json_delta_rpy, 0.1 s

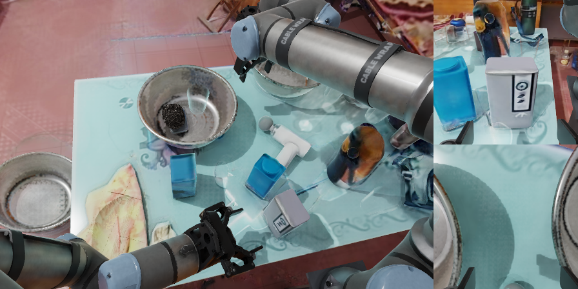R 629 -287 136, 0 0 -100, 29 -96 0, 88. L 193 -161 119, 21 -88 -42, -97 -23 0, 88. Camera 78 4 751, 47 -18 -86, -20 -97 9

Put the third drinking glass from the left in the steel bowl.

{"right": {"position": {"x": -0.3, "y": -28.5, "z": 0.2}, "rotation": {"roll": 0.0, "pitch": 0.0, "yaw": 2.3}}}
